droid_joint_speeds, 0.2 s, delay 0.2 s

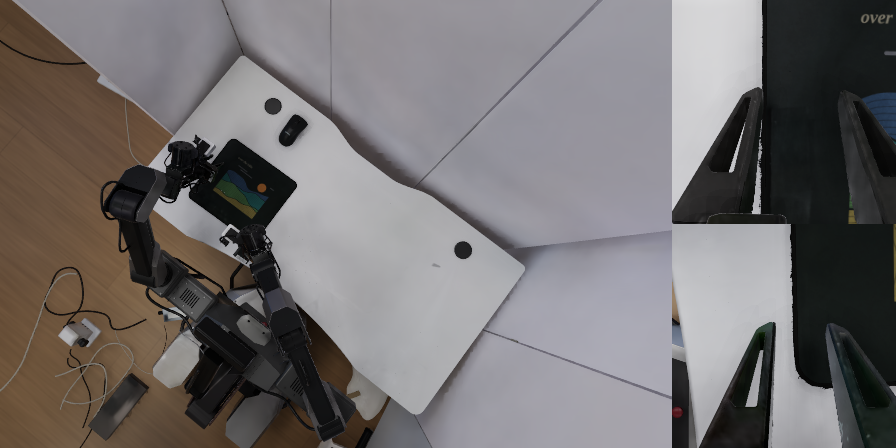R joints 62 151 -114 17 11 -27, 231 209 47, -1 62 -79, 100 1 0, 26. L joints 22 117 -35 -32 -14 14, 367 441 48, 59 2 -81, 4 -100 0, 37. Camera 345 -74 1369, 8 6 -99, 63 -78 0

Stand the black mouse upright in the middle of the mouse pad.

[-0.13, -0.54, 1.05, -0.53, -0.01, 0.09, 0.72, -0.43, 0.35, -1.13, 0.72, 0.29, -0.32, 0.33]
